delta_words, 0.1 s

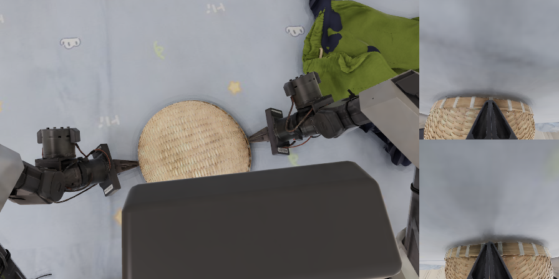R 104 730 156, -70 71 -9, 12 -1 -99, 0. L -182 723 92, 66 71 23, -37 4 93, 0. Camera 749, 0 98 21, 100 0 0

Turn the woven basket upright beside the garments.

R left 3 up 47 near 11 tipaway 1 ccw 3 tipleft 12 L right 15 up 45 near 2 tipaway 6 cw 4 tipright 10
